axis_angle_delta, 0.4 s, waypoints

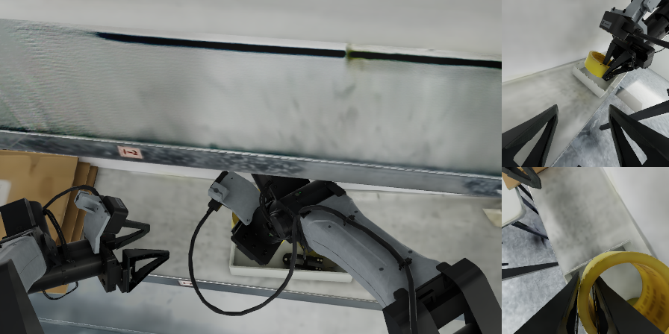R 367 100 71, 16 49 -86, 90 -43 -8, 19. L 336 241 90, 50 -78 -39, -72 -62 33, 72. Camera -5 10 899, 52 9 -85, 10 -99 -5

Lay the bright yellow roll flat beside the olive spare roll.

right position: -0.6 -0.5 -1.4; rotation: -0.55 0.83 -0.05 1.9; gripper: 0.0
left position: 0.0 0.0 0.0; gripper: 7.2
